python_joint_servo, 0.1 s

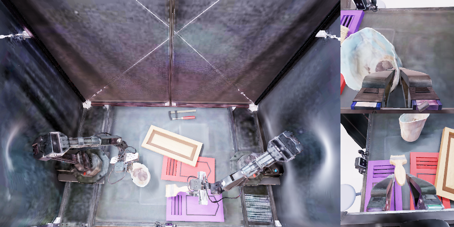R joints 32 -12 44 -57 27 79, -133 -98 154, -1 72 -69, 100 -2 -3, 27. L joints 25 -13 55 -47 60 135, -37 221 100, -60 -22 -77, -16 98 -15, 5. Camera -217 4 1241, 43 0 -90, 1 -100 1
right.servo_j([0.556, -0.217, 0.765, -1.003, 0.467, 1.372])
right.gripper.move(0.027)
left.servo_j([0.440, -0.224, 0.953, -0.812, 1.052, 2.358])
left.gripper.move(0.005)

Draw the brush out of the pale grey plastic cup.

right.servo_j([0.565, -0.208, 0.758, -1.001, 0.466, 1.387])
right.gripper.move(0.016)
left.gripper.move(0.003)
